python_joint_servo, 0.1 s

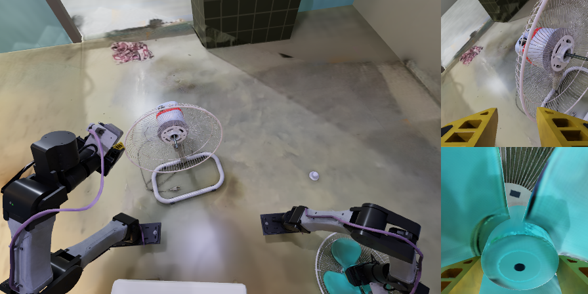R joints -128 115 60 -37 1 42, -197 -553 77, 1 4 -100, -17 98 4, 61. L joints -26 51 96 -76 -8 24, 182 248 542, 82 -25 -51, -49 -77 -42, 34. Camera -165 -34 1088, 49 -3 -87, -7 -100 -1
right.servo_j([-2.242, 2.015, 1.053, -0.646, 0.016, 0.727])
right.gripper.move(0.061)
left.servo_j([-0.453, 0.897, 1.680, -1.324, -0.140, 0.425])
left.gripper.move(0.034)

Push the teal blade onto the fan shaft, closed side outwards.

right.servo_j([-2.244, 1.865, 1.155, -0.865, 0.016, 0.725])
right.gripper.move(0.047)
